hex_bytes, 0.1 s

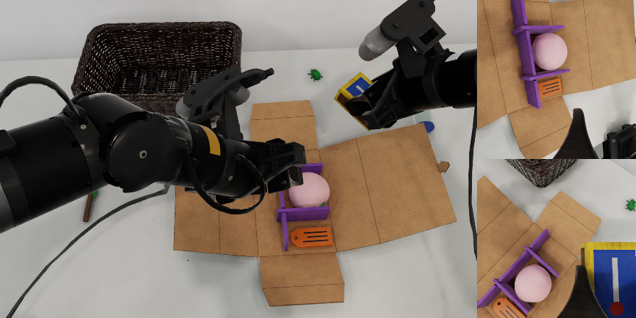R 150 428 342, -44 77 46, 74 3 67, 44. L 23 424 219, 57 79 24, 82 -57 -8, 44. Camera 625, -4 86 50, 100 5 0

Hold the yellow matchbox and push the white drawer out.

82B7807A985F82A78D9B77E781979877B7E77F49A5
